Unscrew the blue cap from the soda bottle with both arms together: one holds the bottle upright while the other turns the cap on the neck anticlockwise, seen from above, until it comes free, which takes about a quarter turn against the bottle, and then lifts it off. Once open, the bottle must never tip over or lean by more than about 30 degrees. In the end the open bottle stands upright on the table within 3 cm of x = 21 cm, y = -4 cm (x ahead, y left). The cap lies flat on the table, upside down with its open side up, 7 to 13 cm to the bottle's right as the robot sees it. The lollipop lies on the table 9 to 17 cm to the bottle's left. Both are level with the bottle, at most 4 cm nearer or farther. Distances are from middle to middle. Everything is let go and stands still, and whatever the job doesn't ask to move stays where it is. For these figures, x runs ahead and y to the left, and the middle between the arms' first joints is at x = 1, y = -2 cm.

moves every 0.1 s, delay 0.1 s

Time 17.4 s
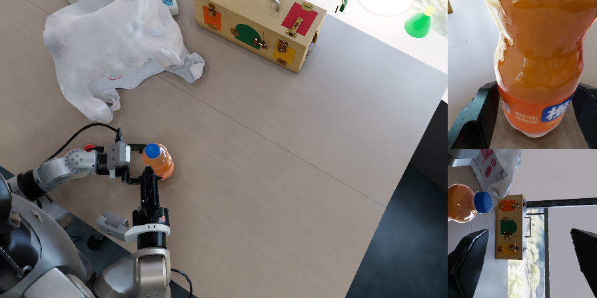C572 R463684297489519598501402520070e458704217 L458730315597522504505498400058e376722292

R503487504508495450495 L502499499500500499460
R502491505508495450500 L502499500500500500460
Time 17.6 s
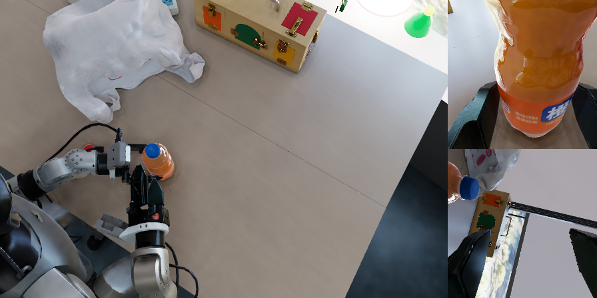C572 R462680298490517598464408512066e462702218 L458730315597522504505498400058e377722292

R502493505508495449494 L501495500
R502494505507496449500 L501490500
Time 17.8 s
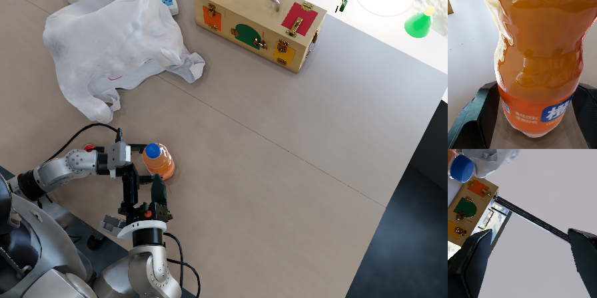C572 R461679299491515598444418507064e463702220 L459730315597522504505498400058e377722292

R503494505507497449494 L500478499
R503494505507497450500 L500465499
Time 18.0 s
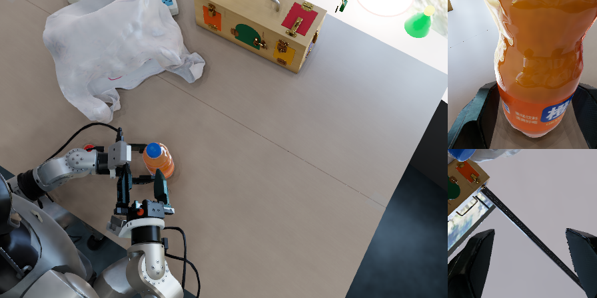C572 R460678299491513599421438501060e466702222 L458730315597525505505497400058e377722292

R503495505507497453495 L500451499502501496490
R504496505507498457500e507506528 L500444498502501496490
